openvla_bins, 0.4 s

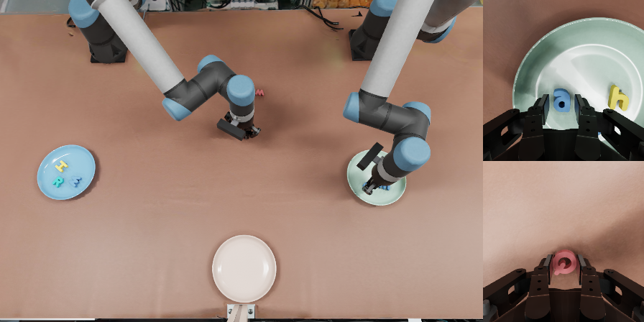R 5 -101 1126, 2 34 94, -85 -49 19, 29. L 429 77 1039, 2 34 94, 68 -69 24, 33. Camera 1048, -2 -34 -94

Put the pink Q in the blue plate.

85 123 92 128 128 128 0 99 89 107 128 125 119 125
